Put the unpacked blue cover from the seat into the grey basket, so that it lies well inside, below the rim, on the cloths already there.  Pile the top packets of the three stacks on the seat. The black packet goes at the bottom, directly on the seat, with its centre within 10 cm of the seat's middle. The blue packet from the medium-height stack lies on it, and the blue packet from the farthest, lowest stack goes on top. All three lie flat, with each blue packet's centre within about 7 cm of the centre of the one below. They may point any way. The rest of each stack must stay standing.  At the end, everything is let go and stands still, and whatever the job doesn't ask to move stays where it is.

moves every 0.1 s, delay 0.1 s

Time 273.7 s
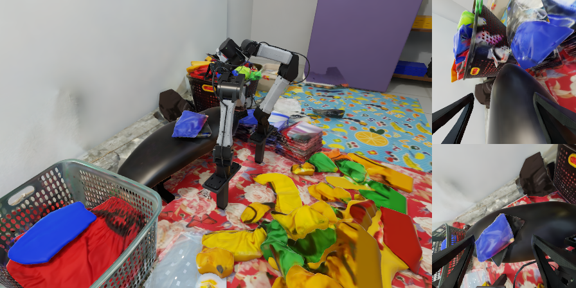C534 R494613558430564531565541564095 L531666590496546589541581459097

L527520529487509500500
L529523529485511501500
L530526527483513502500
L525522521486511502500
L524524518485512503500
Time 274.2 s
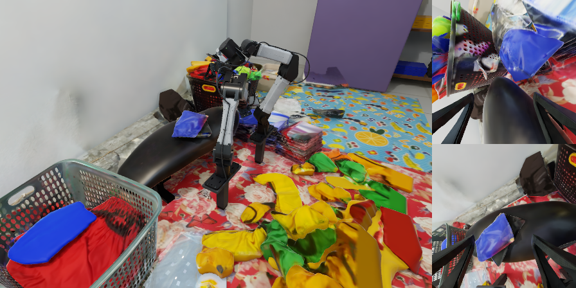C534 R494613558430564530565541564095 L541673603507561579535573441097

L523525516485512504500
L520521515487510503500
L517521511488509503500
L515520507488509504500
L514518509489508503500
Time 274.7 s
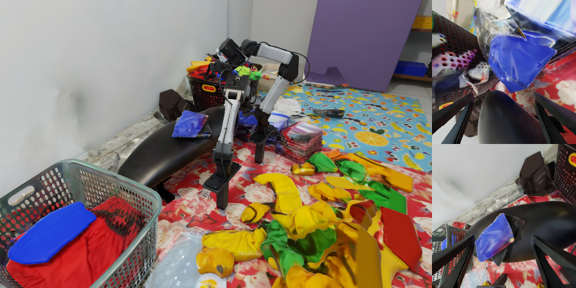C534 R494613558430564530565541564095 L546678609512571569527565429097

L512516506491507503500
L510515504492506503500
L509514503492506503500
L510513505493505502500
L509513504494505502500
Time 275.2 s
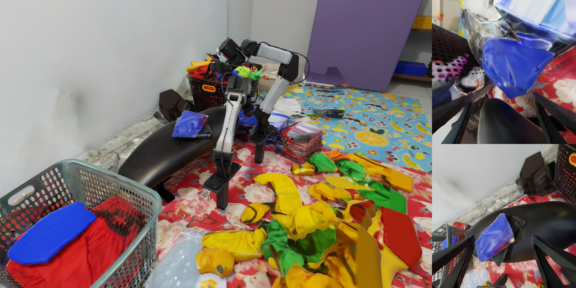C534 R493612558429564530565541564095 L549681612514577562521559422097

L509514503494505502500
L508513502494505502500
L507511502495504501500
L505509500497503501500
L504508500
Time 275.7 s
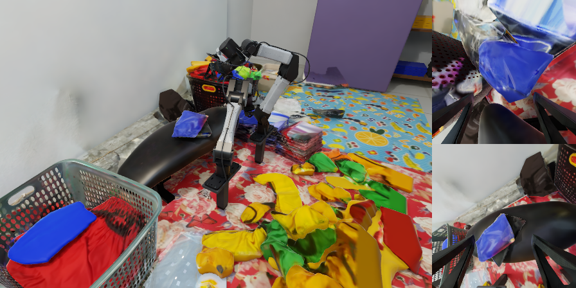C534 R493612558429564530565542564095 L551683613515580557517555418097

L504507500
L504507501
L503506501
L502504501
hold
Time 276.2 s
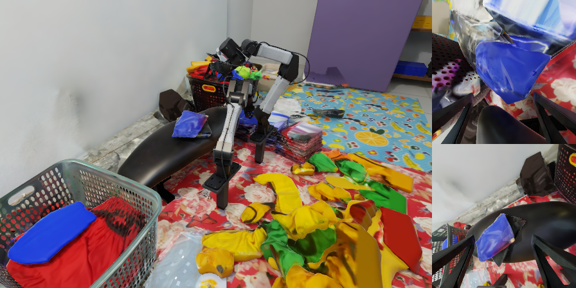C534 R493612558429564530565542564095 L552686613516582555515554417097

L500499502
L501498502
hold
hold
hold
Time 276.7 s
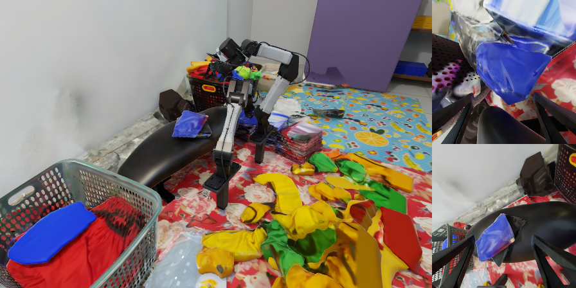C534 R493612558429564530565542564095 L552685614516581556515554417097

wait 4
L502513492498503499500
L504526484496507498500
L504528483496508498500
L506533487498511499500
L509530497504513499500
L508527501505512499500
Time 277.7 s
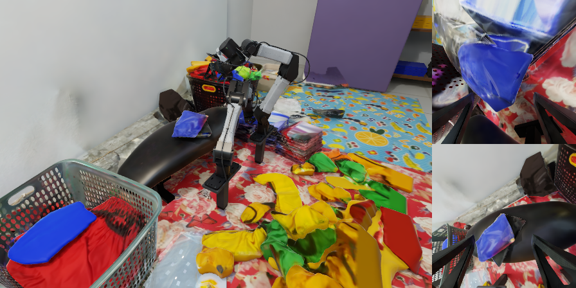C534 R493612558429564530565542564095 L554694609521584550509549413097

L509534504506510500500
L510534509508509500500
L510529513507506499500
L510525513505504499500
L509520515504502499500
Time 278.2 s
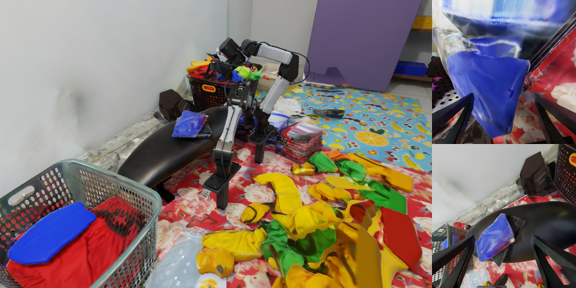C534 R493612558429564530565542564095 L557707610526582551499553415097

L510511519505501498500
L507512512503501499500
L504511504
L502511498
L502510497
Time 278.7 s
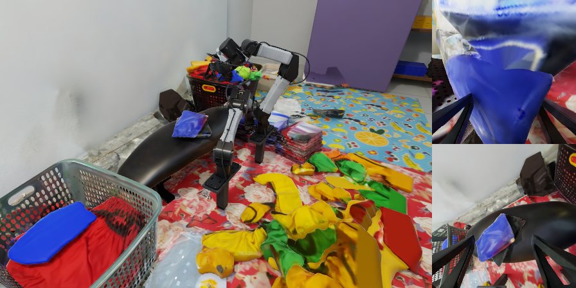C534 R493612558429564530565542564095 L559709616527579555499557418097

L502509497499501500478
L502509497499501500478
L501510495498501501487
L498510495497500500495
L498510495497500500495
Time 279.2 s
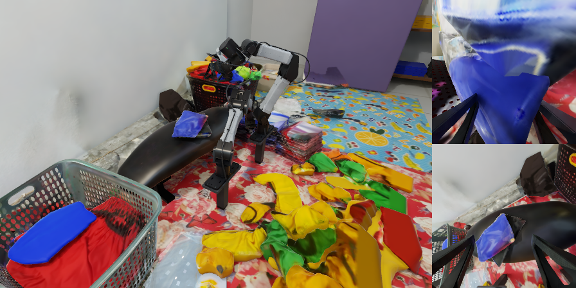C534 R493612558429564530565542564095 L560709617528578556498559419080

L498510495497500500495
L498510495497500500488
L498510495497500500490
L498510495497499500489
L496512493495499500492
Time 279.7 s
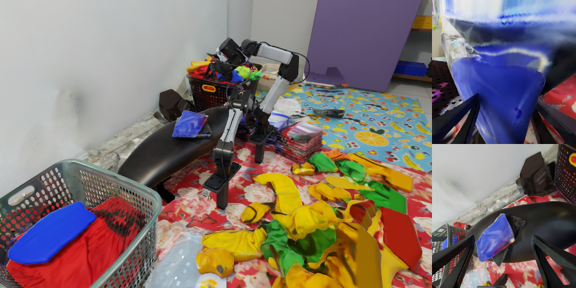C534 R493612558429564530565542564095 L560708617529577557497560420076

L495512493495499500493
L495512493495499500493
L495510492495499500485
L495509491495499500490
L495506489495498500479
L494505487494498501481
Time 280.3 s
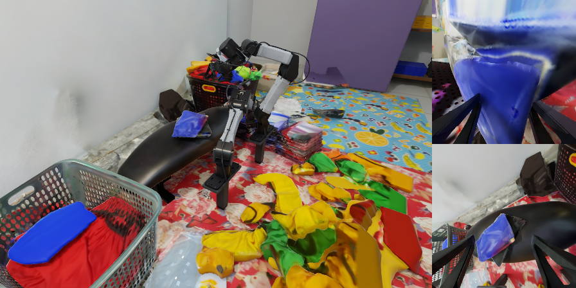C534 R493612558429564530565542564095 L561708618529576558497562421071

L493501485494498501474
L492498483494498501475
L492491483495499501465
L492486485495499501467
L493482487496499501460
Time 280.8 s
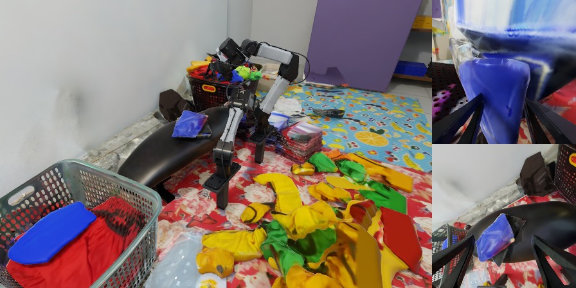C534 R493612558429564530565542564095 L562705618530574560496564423063

L493480489496499501463
L493477492497499502460
L493473495498500502460
L495468500499500502460
L497461505501501502460
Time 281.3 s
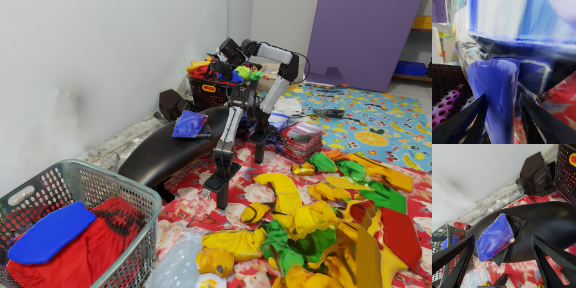C534 R493612558429564530565542564095 L563700618531573561493566425053

L498459510502501502460
L499462511502501501460
L498470502501500501460
L496481491499499501460
L496485481497499502462
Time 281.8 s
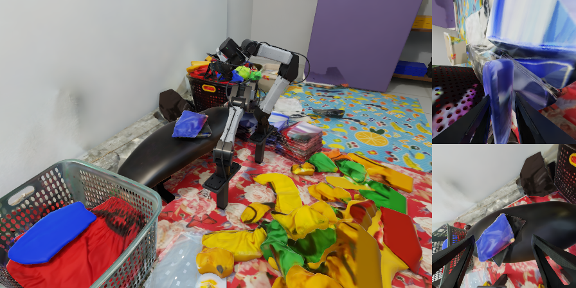C534 R493612558429564530565542564095 L564688622532570564491569429038

L497478475497499501462
L499466472497499501462
L499458471497498501490
L498450477497497501490
L495444482498497500490
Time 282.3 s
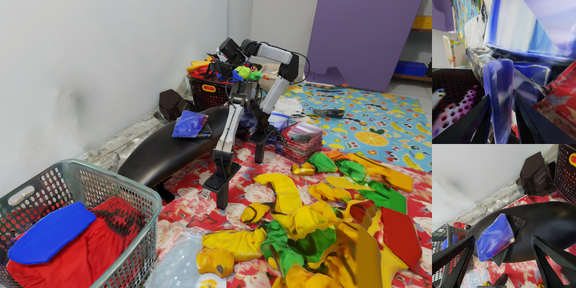C534 R493612558429564530565542564095 L566685616533572562488568428037

L491452488499496500464
L490459493500495500465
L491463497501495499465
L491464499502495499490
L492464499503495499490
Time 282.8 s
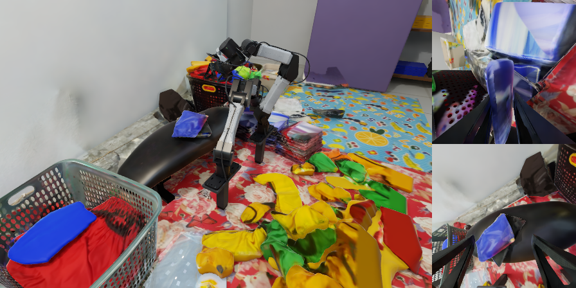C534 R493612558429564530565542564095 L567681612532574559486565425035

L492464500503495499490
L492466500503496499490
L494471502504497499490
L496479503504498499467
L497489505503499499469
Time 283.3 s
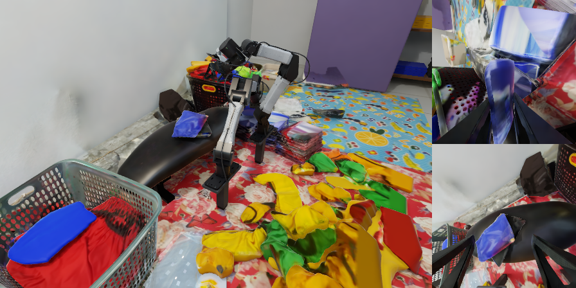C534 R493612558429564530565542564095 L565674611531574560489565425031

L498494505503499499470
L500496505503500499470
L501496504
L501496504
L502496504
L502497503
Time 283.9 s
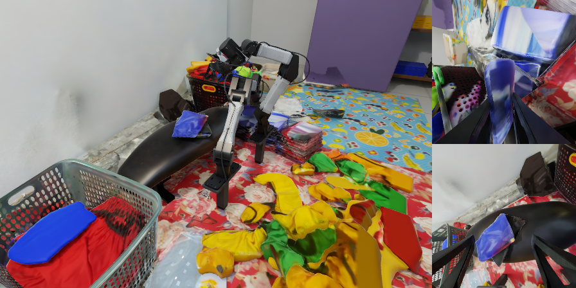C534 R493612558429564530565542564095 L565673611530574560490566425030

L501498502
hold
hold
hold
L500502498
